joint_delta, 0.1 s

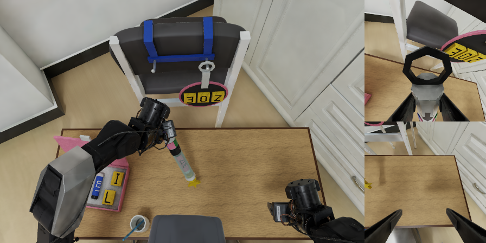R joints 20 75 -30 8 -13 14, 239 -282 501, 34 1 -94, 2 -100 -1, 79. L joints -36 119 -106 31 11 -43, 452 73 545, 45 -24 -86, 18 -92 36, 32. Camera 160 -1 1276, 41 3 -91, 2 -100 -2

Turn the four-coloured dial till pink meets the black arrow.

R500500500500500500501 L488469526426550574486
